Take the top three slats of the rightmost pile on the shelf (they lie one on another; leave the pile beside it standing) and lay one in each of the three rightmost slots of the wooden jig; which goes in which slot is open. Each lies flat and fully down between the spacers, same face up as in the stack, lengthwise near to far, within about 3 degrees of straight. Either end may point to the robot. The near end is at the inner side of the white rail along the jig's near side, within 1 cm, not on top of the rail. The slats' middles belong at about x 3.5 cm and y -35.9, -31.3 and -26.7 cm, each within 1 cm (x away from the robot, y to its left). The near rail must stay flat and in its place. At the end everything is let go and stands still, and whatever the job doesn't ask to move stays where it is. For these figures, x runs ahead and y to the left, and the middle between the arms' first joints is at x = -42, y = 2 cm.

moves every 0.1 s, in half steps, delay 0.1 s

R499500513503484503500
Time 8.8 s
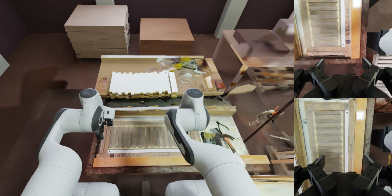C551 R554705359500600501504501400085e559621241 L441706355499600498502498400085e442621238

R497502525507468508500
R497504546509462512500
R497506557506462510500
R495504579506464510500
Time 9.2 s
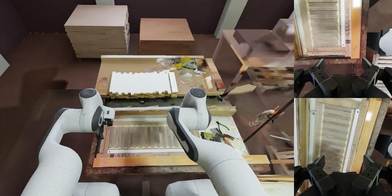C551 R554706367494600506529508405085e562619246 L441706355499600498502498400085e442621238

R493504591506464510500
R494504599508462510500
R494506599508462510500
R492504598508464510500
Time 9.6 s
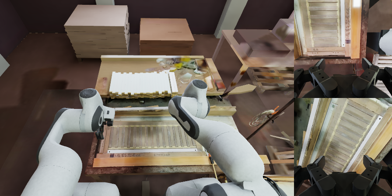C551 R552707386486599509553515417085e563615264 L441706355499600498502498400085e442621238

R494504599506464510500
R493504600506462510500
R493504600506462510500
R494504599508462510500
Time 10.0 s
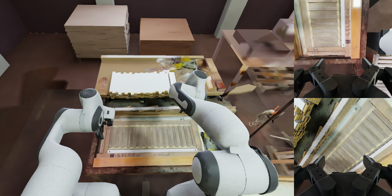C551 R551708406477597509572524435085e561614285 L441706355499600498502498400085e442621238

R494504599508462510500
R494504599506462510500
R494506599506462510500
R495504595506462510500
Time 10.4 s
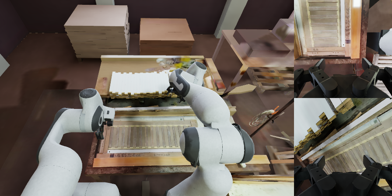C551 R550709426468595507586532459085e556619305 L441706355499600498502498400085e442621238

R497502590506462510500
R496500575506462510500
R496500564508462510500
R497502542508462510500
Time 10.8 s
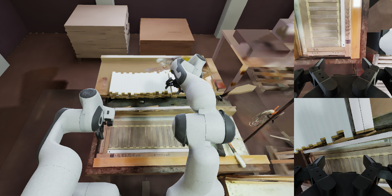C551 R549710441461592503591539486085e555628322 L441706355499600498502498400085e442621238

R497500531506464510500
R500500515503480507500
R500500506501494502500
hold
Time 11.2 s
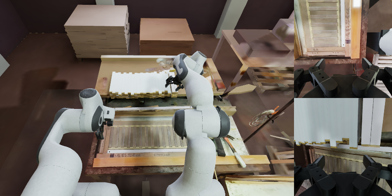C551 R549710445456590499590544502085e556633329 L441706355499600498502498400085e442621238

hold
hold
hold
hold
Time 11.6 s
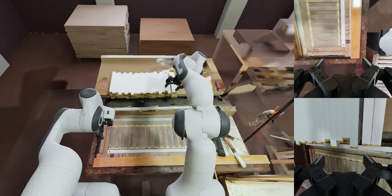C551 R549710445456590499590544502085e556633329 L441706355499600498502498400085e442621238

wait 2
R503500514
R509502529
R514510551
R516514561
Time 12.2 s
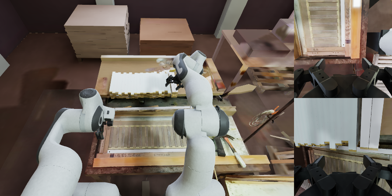C551 R550711450457590499590543502085e557637333 L441706355499600498502498400085e442621238

R515524559
R514530552
R506530532
R500526517
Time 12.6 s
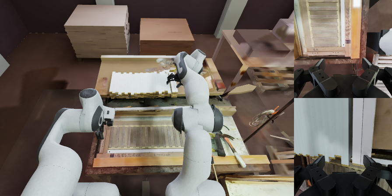C551 R554717460457590499590543502085e559647342 L441706355499600498502498400085e442621238

R496522501
R498524501
R499520498
R499510496
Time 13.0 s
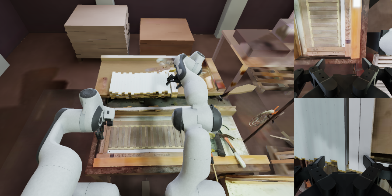C551 R554721460457590499590543502085e560649343 L441706355499600498502498400085e442621238

R499502486
R499500477
R499502470
R500504472
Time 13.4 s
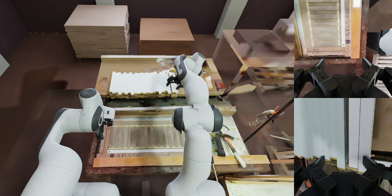C551 R554720457456590499590544502085e559646341 L441706355499600498502498400085e442621238

R500506478
R501506487
R500488496
R499472498
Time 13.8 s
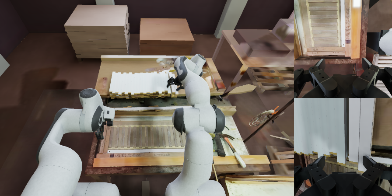C551 R554720454456590499590544502085e559642338 L441706355499600498502498400085e442621238

R509472494499500487500
R517484489499500475500
R526500479500500468500
R530504473500502468500
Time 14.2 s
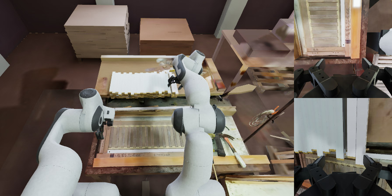C551 R556716453470595499595530502085e557639336 L441706355499600498502498400085e442621238

R540506467501502470460
R538508470501500470460
R523510478502500467460
R516506485502500467463
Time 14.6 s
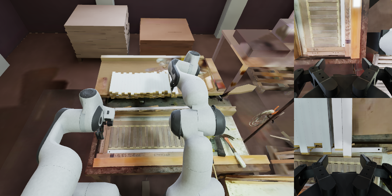C551 R564718447492600499600508502062e553634330 L441706355499600498502498400085e442621238

R505502491501500482473
R505500496500502496483
R508500499498502501493
hold
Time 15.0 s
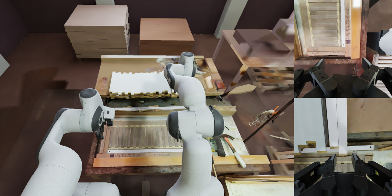C551 R565718446500600500600500501035e550633329 L441706355499600498502498400085e442621238

R496500500
hold
hold
hold
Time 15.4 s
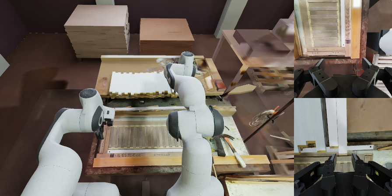C551 R565718446500600499600500501035e550633329 L441706355499600498502498400085e442621238

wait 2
R498510501
R496522501
R495530504
R498528505
R500516506
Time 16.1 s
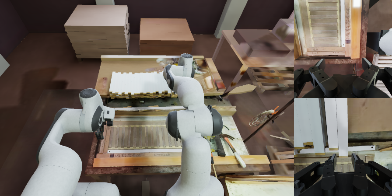C551 R564723447501600499600499501035e550634330 L441706355499600498502498400085e442621238

R500510506
R500504504
hold
R498500501503498501475
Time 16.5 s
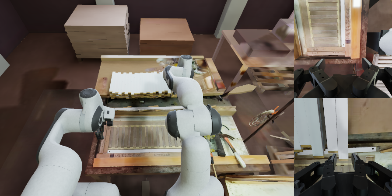C551 R564724447501600499600499501035e550635331 L441706355499600498502498400085e442621238

R500498500501498502475
R499500498501500502478
R500498500500500500488
R498500501500500500489
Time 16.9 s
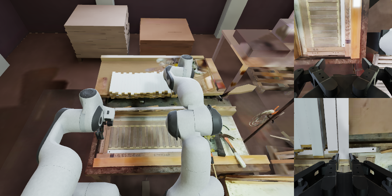C551 R565724447500600500600500502021e550635331 L441706355499600498502498400085e442621238

R500500500500500500489
hold
hold
R502492499
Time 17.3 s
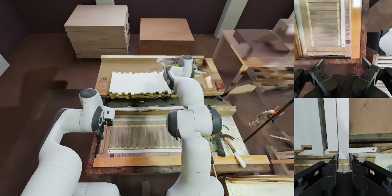C551 R564724447500600500600500502021e550635331 L441706355499600498502498400085e442621238

R501486497
R505480485
R508478471
R515480447
